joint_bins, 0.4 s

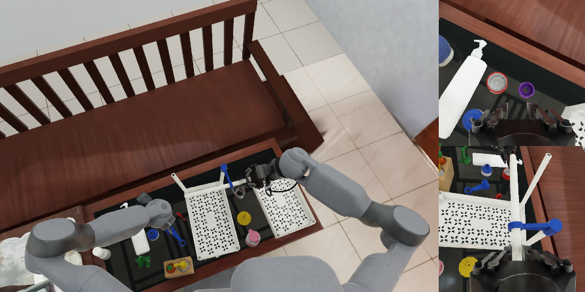R joints 1 44 -46 94 13 -18 -55, 487 -33 276, 10 54 -83, 94 22 25, 16. L joints -21 -35 97 -104 -156 -25 -46, 428 316 127, 30 18 -94, 72 -69 10, 32. Camera 65 52 1461, 44 -1 -90, -3 -100 -1

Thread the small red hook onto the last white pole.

128 128 128 128 128 128 128 0 157 116 102 134 137 122 120 90
